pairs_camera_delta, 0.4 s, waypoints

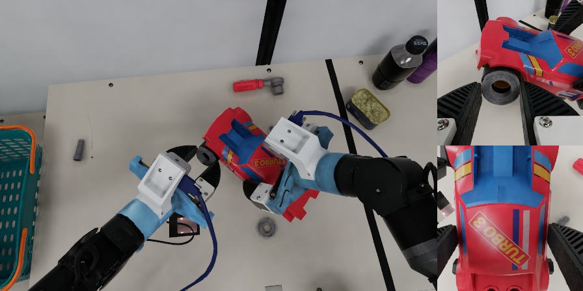R 90 34 573, -47 -4 88, 59 -75 28, 95. L -30 28 564, 54 -51 67, 79 58 -20, 39. Camera 723, -1 -33 -94

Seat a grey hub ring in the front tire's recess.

R: position x=+0 y=+0 z=+0 rotation rx=+0.2 ry=+0.8 rz=+0.0 grip=-41 | L: position x=+3 y=-1 z=+2 rotation rx=+3.8 ry=+2.6 rz=-1.3 grip=-13
